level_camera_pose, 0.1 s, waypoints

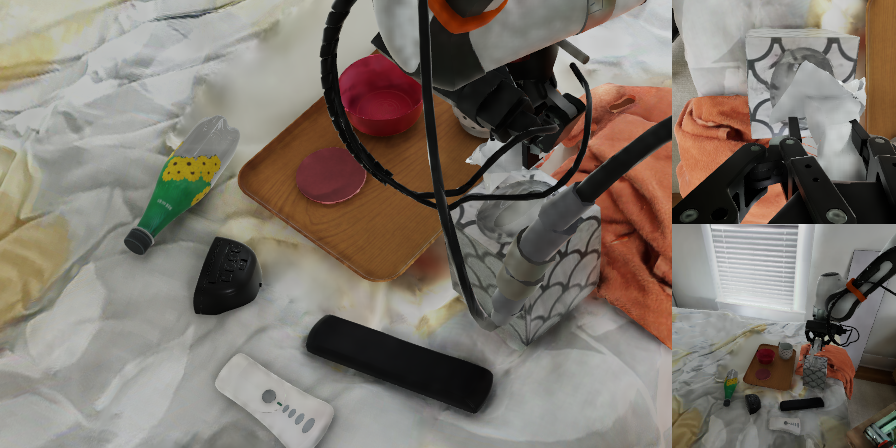R 49 650 565, 0 100 0, -64 0 77, 37. Camera 862, -15 79 60, 98 18 0
R512663391500600500436500577037

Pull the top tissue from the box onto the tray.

R511647393500600499436501577000
